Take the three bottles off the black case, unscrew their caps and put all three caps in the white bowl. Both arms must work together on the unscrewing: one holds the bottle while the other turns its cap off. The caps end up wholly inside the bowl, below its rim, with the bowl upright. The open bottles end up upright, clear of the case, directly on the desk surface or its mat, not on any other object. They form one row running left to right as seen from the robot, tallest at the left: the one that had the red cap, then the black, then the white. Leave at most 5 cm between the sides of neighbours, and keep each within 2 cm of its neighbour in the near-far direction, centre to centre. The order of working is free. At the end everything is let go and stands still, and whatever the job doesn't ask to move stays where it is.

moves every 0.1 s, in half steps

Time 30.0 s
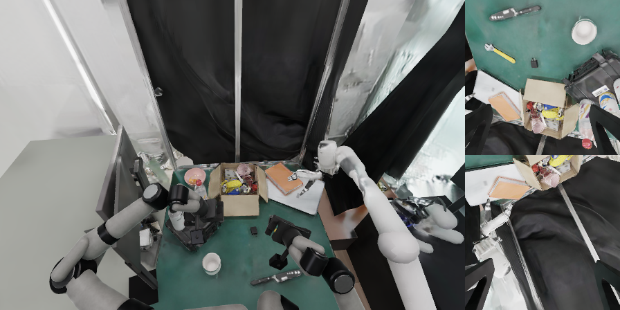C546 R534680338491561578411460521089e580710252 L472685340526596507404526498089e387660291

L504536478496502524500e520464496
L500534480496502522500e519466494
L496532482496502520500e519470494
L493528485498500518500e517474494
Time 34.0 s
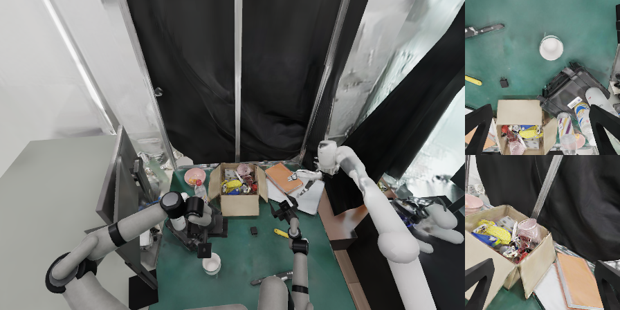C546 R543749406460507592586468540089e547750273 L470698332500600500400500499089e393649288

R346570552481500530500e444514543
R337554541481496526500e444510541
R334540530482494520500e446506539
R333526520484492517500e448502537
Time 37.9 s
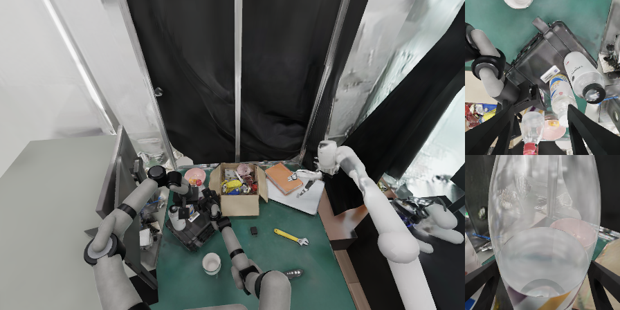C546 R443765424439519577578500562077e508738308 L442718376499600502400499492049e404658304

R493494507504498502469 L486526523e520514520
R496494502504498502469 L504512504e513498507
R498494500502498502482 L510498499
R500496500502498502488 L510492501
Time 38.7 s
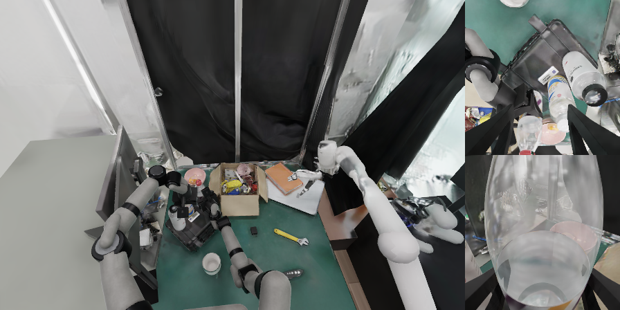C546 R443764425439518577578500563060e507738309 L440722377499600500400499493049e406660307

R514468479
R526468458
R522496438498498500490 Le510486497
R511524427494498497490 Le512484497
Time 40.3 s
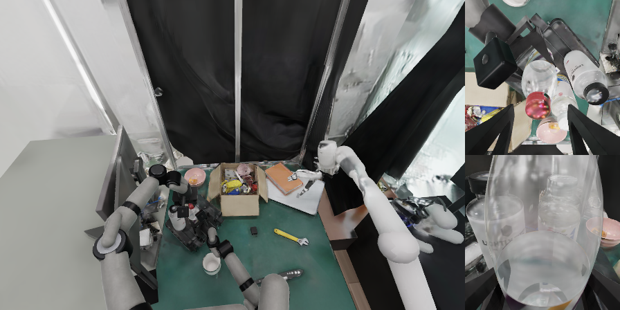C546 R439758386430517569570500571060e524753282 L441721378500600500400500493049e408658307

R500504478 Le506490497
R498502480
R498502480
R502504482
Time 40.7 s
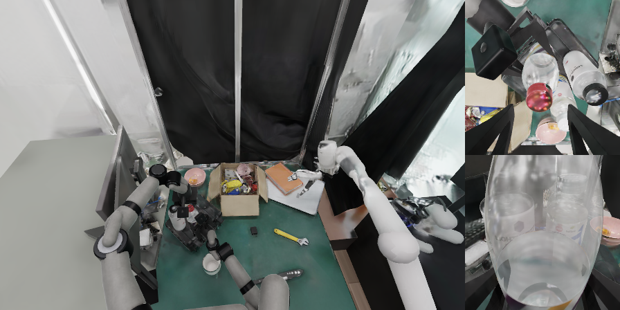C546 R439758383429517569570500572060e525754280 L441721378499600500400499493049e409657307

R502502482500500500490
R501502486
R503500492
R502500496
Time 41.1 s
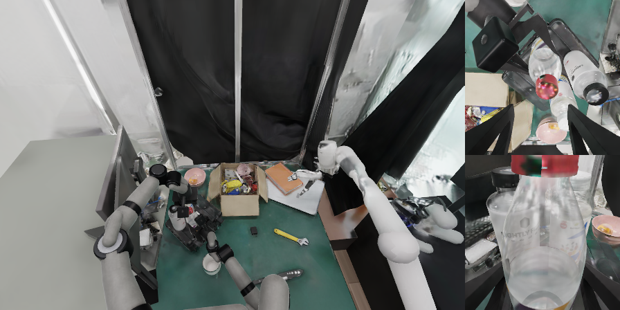C546 R438758381429517568569500572055e525754279 L441721378499600500400499494049e409657307

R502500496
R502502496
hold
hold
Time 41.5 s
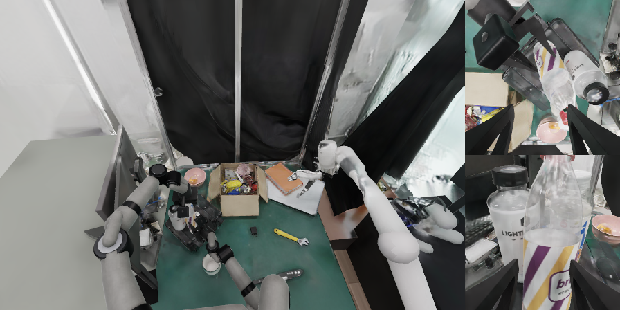C546 R439759381429517568570500572045e526754279 L441721378500600500400500494049e409657307

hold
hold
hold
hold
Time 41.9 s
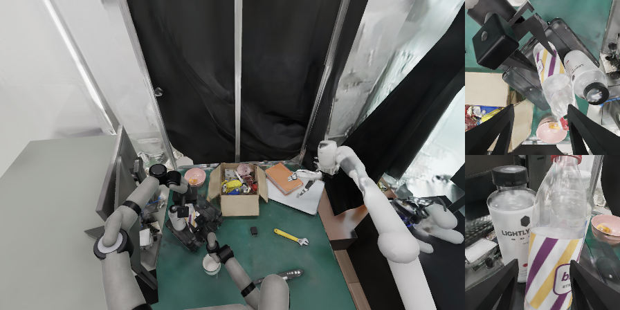C546 R439758381429517569570500572045e526754279 L441721378500600500400500494049e409657307

hold
R502508500492500495508
R504516502483500490508
R506522505477498488514
R507518507473498487511
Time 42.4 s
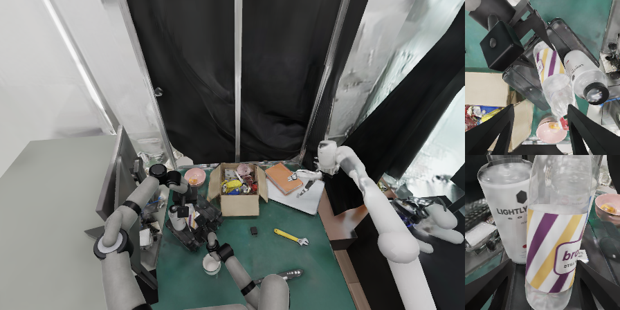C546 R440764380431530566570503572056e526754280 L441721378500600500400500494049e409657307

R505514509473498485514
R503514510473498485509
R490520519477498490513
R481524526483498492510
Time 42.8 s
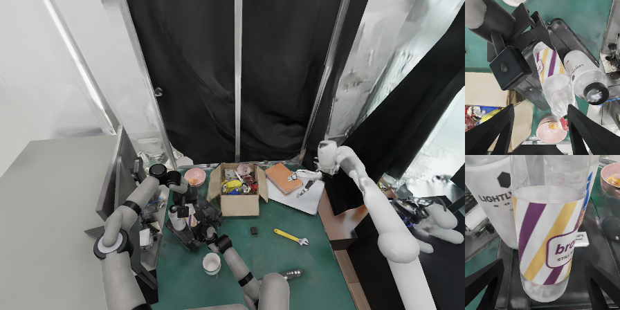C546 R440769382436549559570508571074e523751287 L441721378500600500400500494049e409657307

R484522517488498495506
R481512514494498499500
R478510516
R478514516
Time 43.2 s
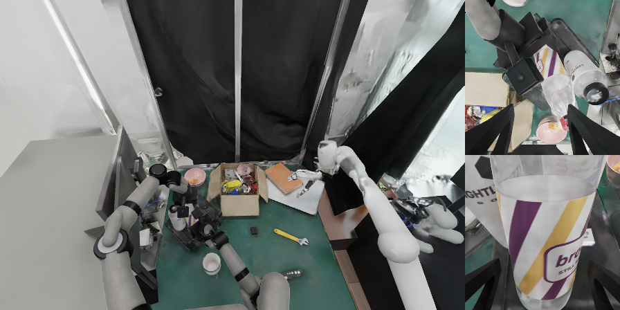C546 R438773384437553556571510570077e519750291 L441721378500600500400500494049e409657307

R483506514
R485504515
R489502511
R489502511
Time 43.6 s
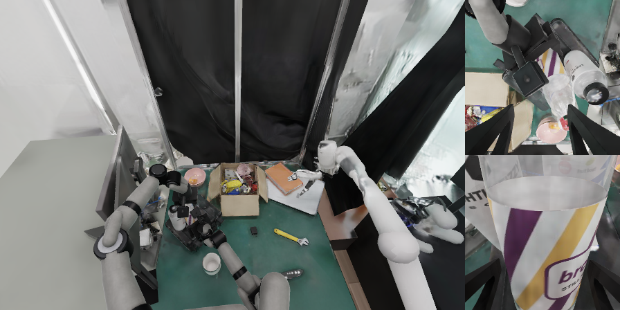C546 R436774386437553556570510570077e517749292 L441721378500600500400500494049e409657307

R487502513
R485504513
R489502511
R493498507500498504469
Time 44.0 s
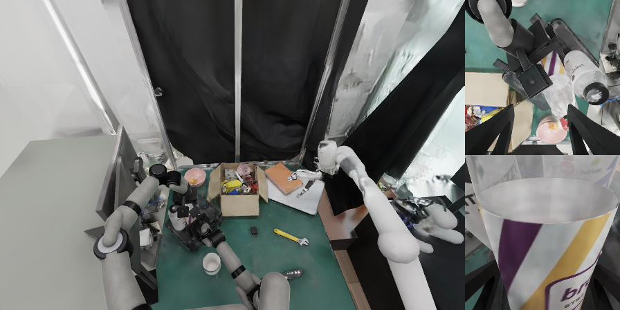C546 R434776387436553556570510570071e516749293 L441721378500600500400500494049e409657307

R495496506500498504469
R496496504500498502481
R494498501500498502488
R494498501500498502488
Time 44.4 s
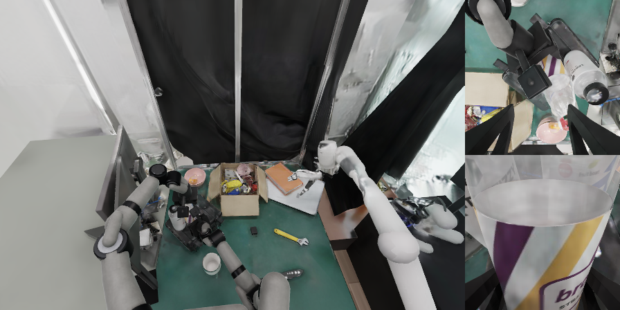C546 R434775388436552556570510570059e516749293 L441721378500600500400500494049e409657307

R496498502500498502488
hold
hold
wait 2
R502496496506500505490
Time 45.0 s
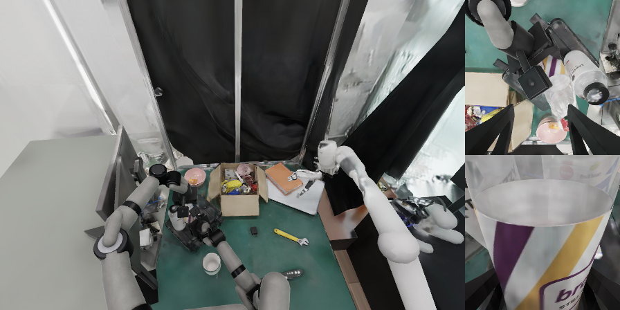C546 R433775388435551556570510571059e516749293 L441721378500600500400500494049e409657307

R505492492513500507490
R512492481521502512490
R519498472527502517490
R512508475515500509490
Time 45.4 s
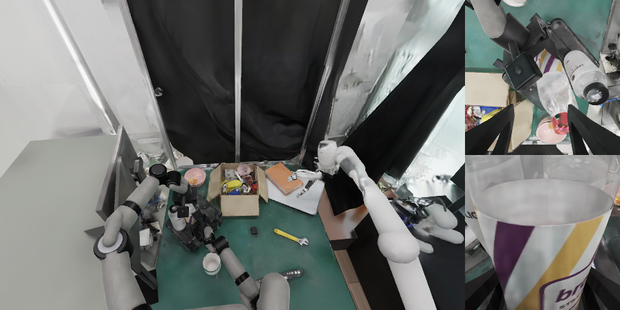C546 R435772387431535563569507572059e520752287 L441721378500600500400500494049e409657307

R512510477512500505490
R510494481517500510490
R510486481521502512490
R508510481508500505490
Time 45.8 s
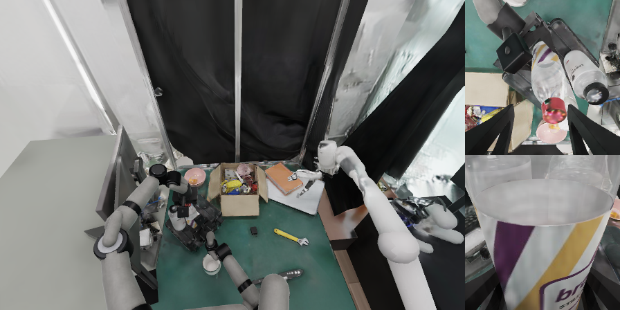C546 R436770385429523567569503572059e522753282 L441721378500600500400500494049e409657307

R509508485508500505490
R507496487513500507490
R508498483513502507490
R512506481511502507490
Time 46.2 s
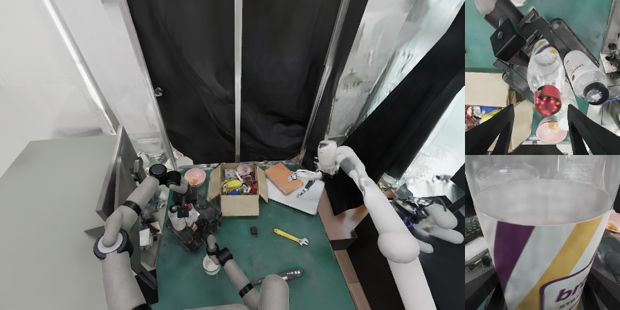C546 R437767382428513568569501572059e523754279 L441721378500600500400500494049e409657307

R511510487508502503490
R509514495
R504510496
R504508496
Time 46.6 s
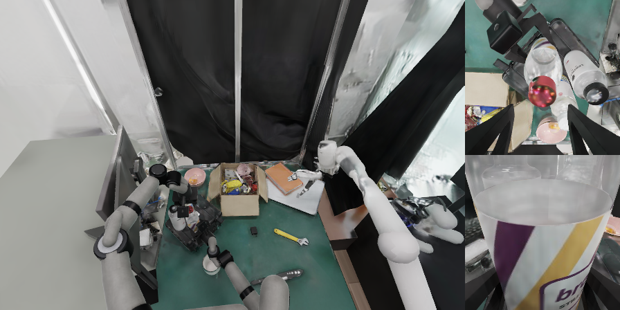C546 R438768381428510569569500572059e524755277 L441721378500600500400500494049e409657307

R502508496
R504508496
R502506496
R502504498
hold
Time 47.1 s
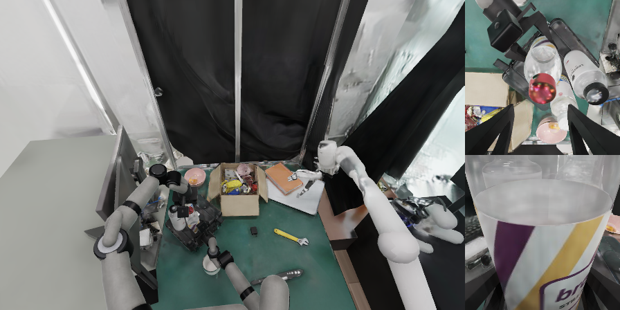C546 R438769380428510569569500572059e524755277 L441721378500600500400500494049e409657307

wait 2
L500518502
L498536502
L500544502
L502548500
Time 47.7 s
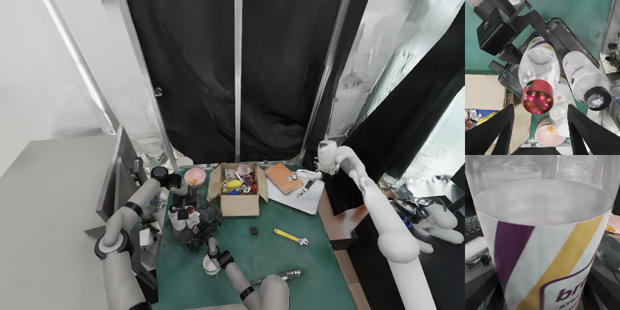C546 R438769381428510569569499572059e524755277 L440727378498600500400498494049e408659307

L504530500
L504516502
L504506502500500498471
L504504502500498498471
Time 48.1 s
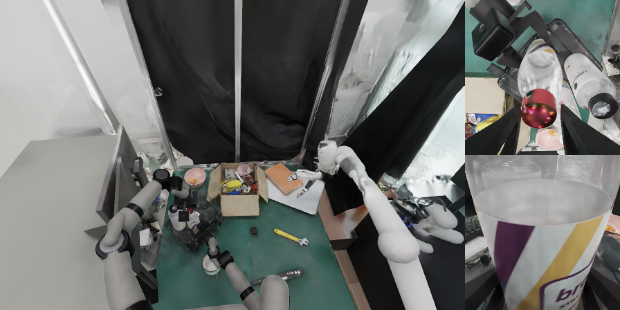C546 R438769381428510569569499572059e524755277 L440730378499600500400499494036e408661308

L502502502500498498484
L500502502500498500490
L502502502500498500490
L502502502500498498490
L500500502500456498490
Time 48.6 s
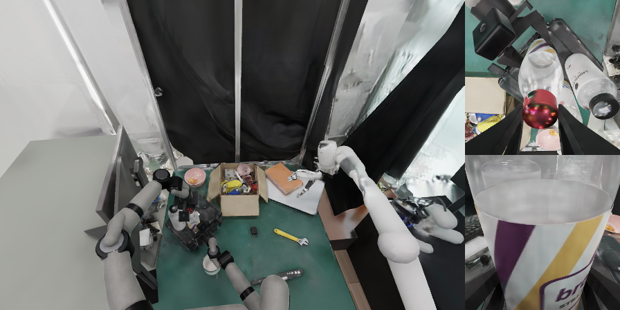C546 R439769381429511570570499571059e524755277 L441730379500600500401500488031e407660307

L500500502500416500490
R492496495 L499500492500402502490
R492492497 L498490496502402502490
R494490499 L498490498500402502490
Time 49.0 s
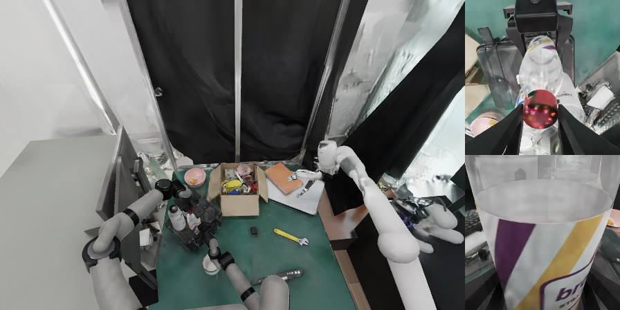C546 R439772380429512570570500571059e524755276 L441731378500600500432500427031e405654301

R494490501 L498494498500402500490
R496492502 L498496498500402500490e508486497
R500494502 L500498500502402502490e515496508
R502496502 L500498502502400502490
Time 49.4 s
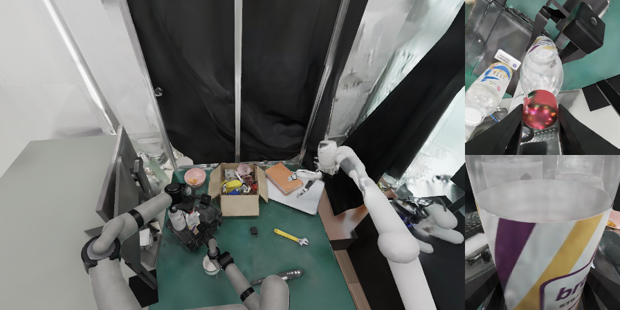C546 R438771380429512569570500572059e524755276 L440730378500600500499500400031e406651300

R504498504 L504500500502402500490
R504498502 L506492501500444500490
L506484503500486500490
L504464502
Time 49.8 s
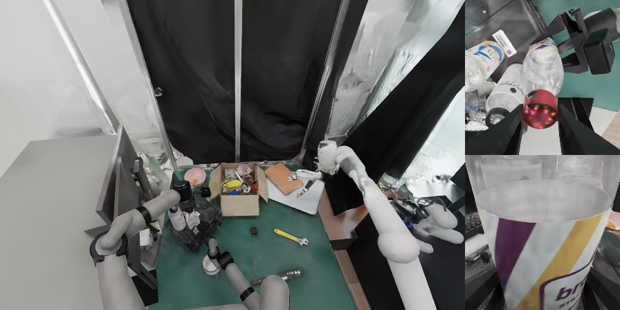C546 R438770380429511569570500572059e524755276 L440729378500600500532500405031e410652303

L504446500
R500508498 L504456500
R500510498 L504478502
R500508498 L500494502
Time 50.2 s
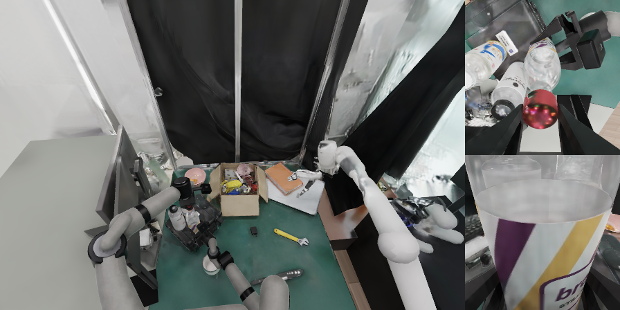C546 R438769380429510569570500572059e524755276 L441723378500600500532501405031e411649301

R500506498
R500504500
hold
hold
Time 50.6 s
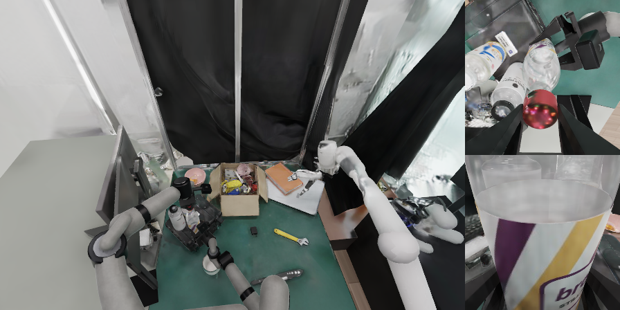C546 R438769380429510569570500572059e525755276 L442723378500600500531500405031e411649301

hold
R525498492
R552496485
R572496481
R573504473
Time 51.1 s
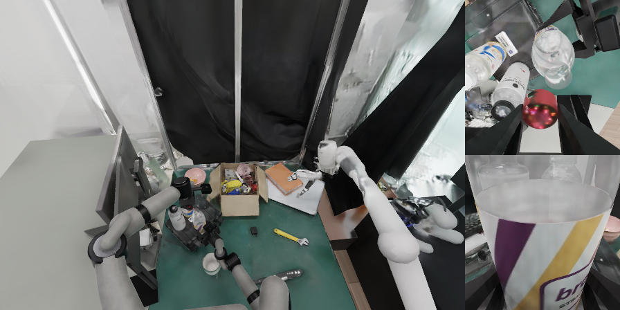C546 R448767378429510570570499572059e531755272 L441723378500600500531500405031e411649301

R569504470
R571508475
R569512474
R569512474
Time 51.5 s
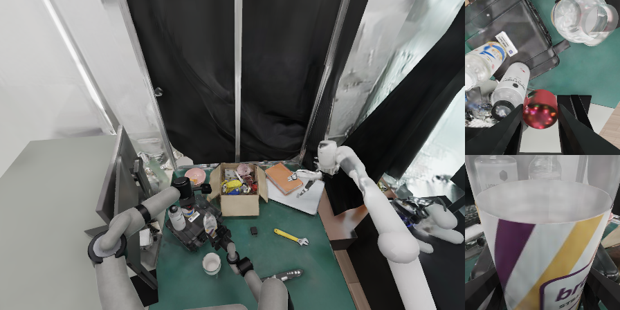C546 R461768374429511570570499571059e540754266 L441723378500600500531500405031e411649301

R566516478 L505516492498502500490
R566524482 L512532483500504502490
R564528484 L516542477500506502490
R560532486 L519560466496506504490
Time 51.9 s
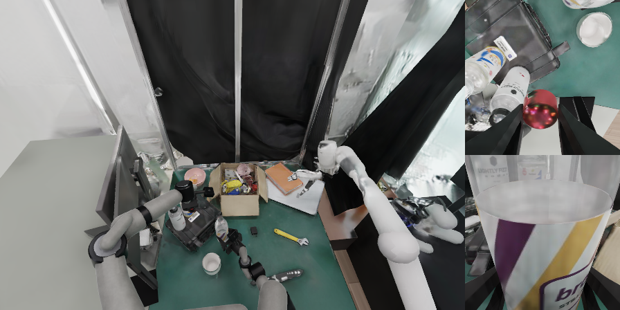C546 R476773371429511570570499572059e547751259 L444727376499600502528502404031e410650302

R557536487 L518570462496504504490
R557542489 L522574458498508504490
R541534490 L517552467498506502490
R539530490 L515548469496504502490
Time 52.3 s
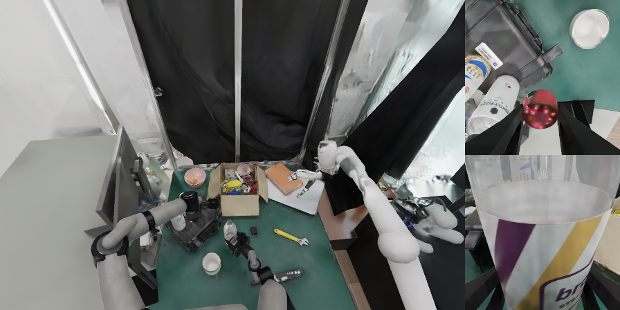C546 R485778370429510569570499572059e551750256 L447738371497600501523502403031e409655304

R547530490 L519556468498504504490
R563546490 L524572456496508504490
R541534488 L518556464496506502490
R539528488 L521550468498506502490
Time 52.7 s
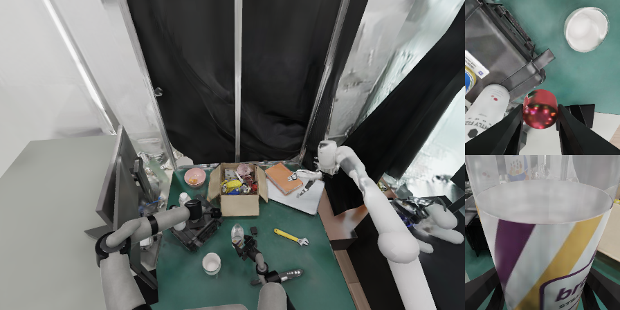C546 R494784368428510569569499572059e552749255 L449749366495600501520502402031e408660306

R550528487500498502490 L521556466500506504490
R566542486 L528568455496508504490
R541532488 L520554460494506503490
R539526488 L519548468496506504490
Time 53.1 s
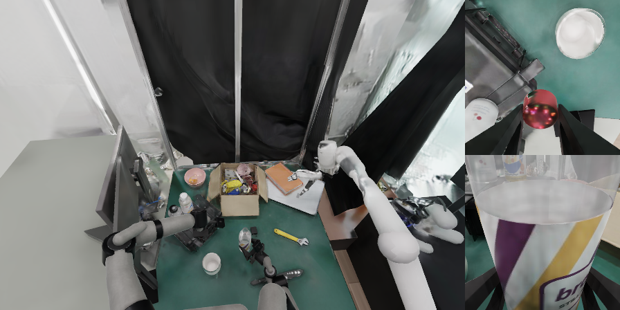C546 R503790366428511568569500573059e554748254 L452759361492600500515501401031e409666309

R551526487 L521556466500506504490
R568538484 L526568458498508504490
R542528486 L518554460496508504490
R515510493 L519546468498508504490
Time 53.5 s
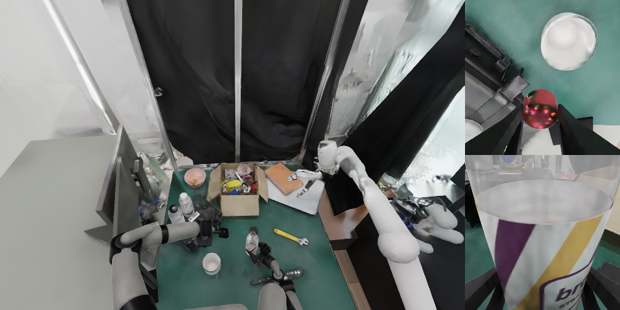C546 R512796363428511568569500573059e555748254 L456769355491600498512499401031e410672311

L521552472502508504490
R504496500 L526562464500508504490
R502496500 L516552463498506504490
L510538477500504504490
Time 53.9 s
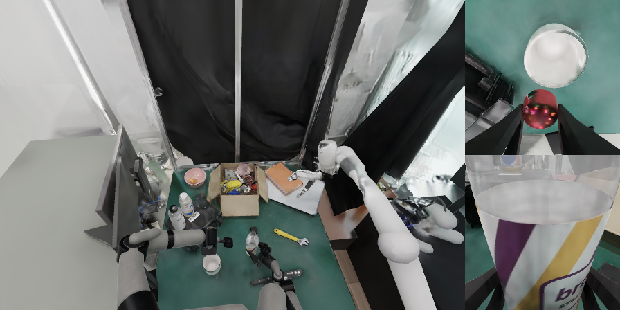C546 R512795363428511568569500573059e555748253 L460779349489599499506499400031e413680313

L508534485502504504490
L508532483
L506530478498504504490
L503524486
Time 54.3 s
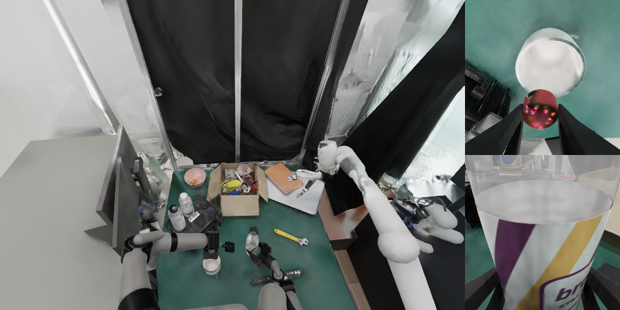C546 R512795363428511569569500572059e555748253 L462784347488599499504500400031e414683314

L505518490
L505516488500502502490
L501516490
L501516492
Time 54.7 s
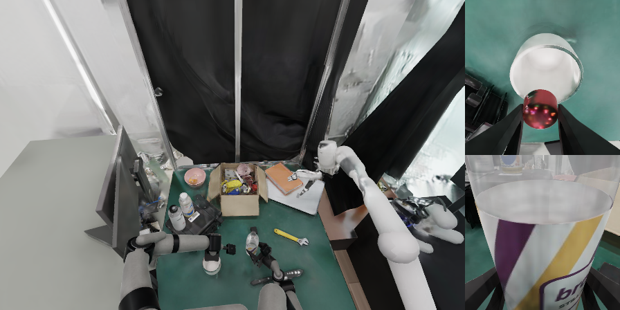C546 R512795363428511569569500572059e555748253 L463787345487599499502499400031e415686314

L501516490502502504490
L501512492
L501506494
hold
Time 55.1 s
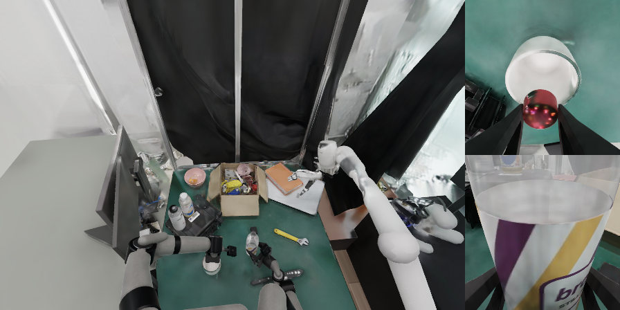C546 R512795363428511569569500572059e555748253 L464789344486599499501500400031e416687315

L496502500
L496502500
L496502498
L498502498
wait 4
R502506500
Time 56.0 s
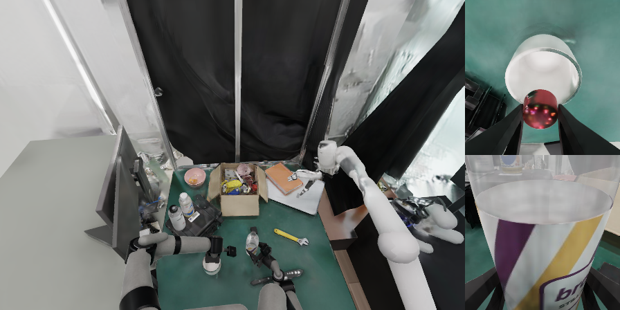C546 R512795363428510569569500572059e555748253 L463789344486599500501500400031e416688315

R502512500
R500516500
R496516500
R494512503
